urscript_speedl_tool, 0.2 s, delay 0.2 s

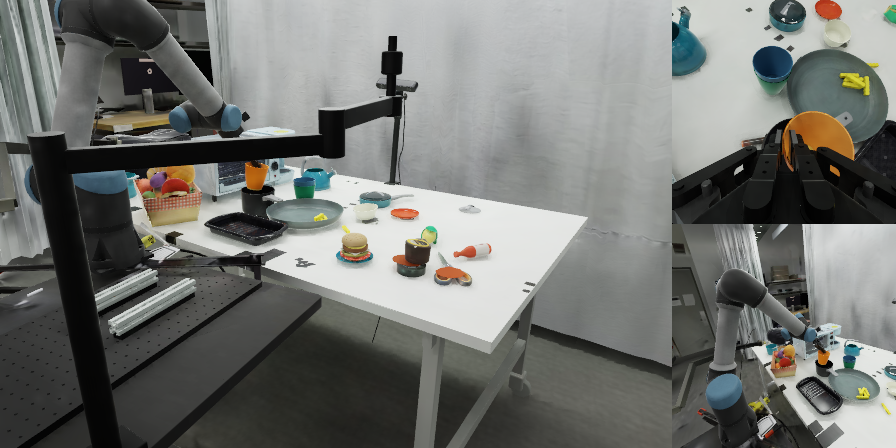R -269 361 1631, 56 82 2, 19 -10 -98, 8. Camera 524, 0 33 94, 100 0 0

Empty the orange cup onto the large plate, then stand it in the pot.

speedl(in_tool([-0.036, -0.005, 0.040, -0.01, 0.08, 0.00]), a=5)
rq_move(255)
